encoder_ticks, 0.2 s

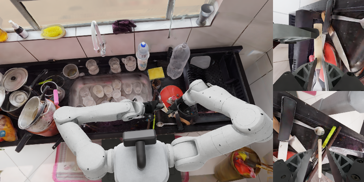R joints -107 47 79 -123 -57 -43 -30, 242 -199 107, -18 50 -85, -28 80 53, 34. L joints 24 -52 2 -125 19 12 -27, 286 -165 104, 17 -84 -52, -21 49 -85, 14. Camera -7 5 1182, 35 -1 -94, -8 -100 -1
830,2579,2950,644,1403,1561,1711,34,2319,1461,2076,629,2262,2180,1745,14

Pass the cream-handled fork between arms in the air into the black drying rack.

809,2579,2960,638,1415,1574,1729,35,2319,1461,2076,629,2262,2180,1745,0
